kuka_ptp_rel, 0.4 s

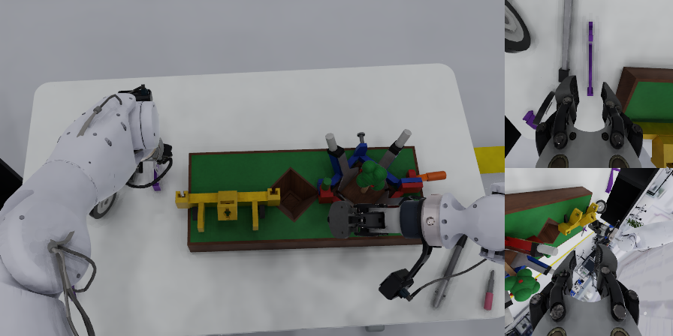R joints 26 -37 -58 -116 -124 14 -11, 379 -87 222, 21 82 -53, -25 57 78, 30. L joints -4 -75 59 -50 -57 13 -41, 580 252 66, 21 0 -98, 2 -100 0, 39. Camera 139 72 1019, 39 -2 -92, -6 -100 0

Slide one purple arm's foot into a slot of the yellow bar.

R: GRIP(30.5)
L: PTP_REL {A1 0.59, A2 -0.21, A3 -0.04, A4 0.65, A5 -0.05, A6 -0.06, A7 -0.08}
L: GRIP(39.2)
